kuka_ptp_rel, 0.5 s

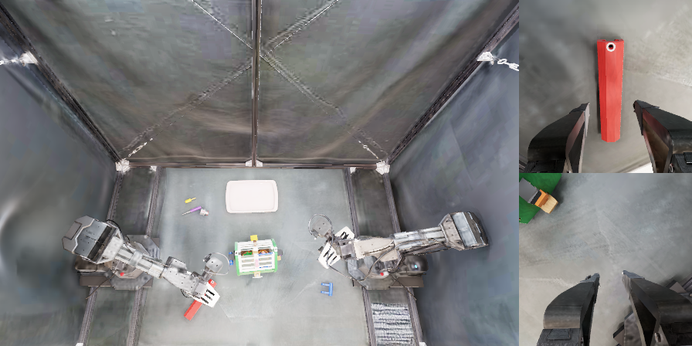R joints 9 -35 45 -17 67 58, 26 -245 168, 24 24 -94, 71 -70 0, 22. L joints -21 1 35 0 53 -79, -117 188 61, -1 -1 -100, -55 -84 1, 46. Camera -208 8 1243, 44 -2 -90, 0 -100 3

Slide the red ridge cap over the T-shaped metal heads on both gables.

R: GRIP(21.8)
L: PTP_REL {A1 -0.20, A2 1.59, A3 0.96, A4 0.02, A5 -2.56, A6 0.41}
L: GRIP(46.1)
